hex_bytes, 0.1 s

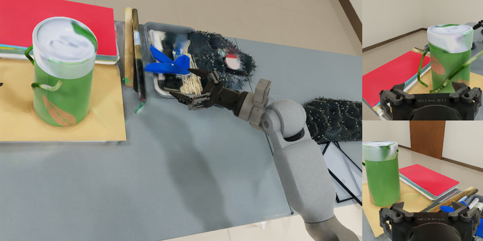R 259 621 482, -79 41 46, 50 -1 86, 102. L -175 621 395, 60 42 68, 75 1 -66, 102. Camera 811, 35 81 47, 92 -40 0

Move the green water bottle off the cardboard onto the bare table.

8597A987F87D7CE7CB0008317FC8337827D384D000
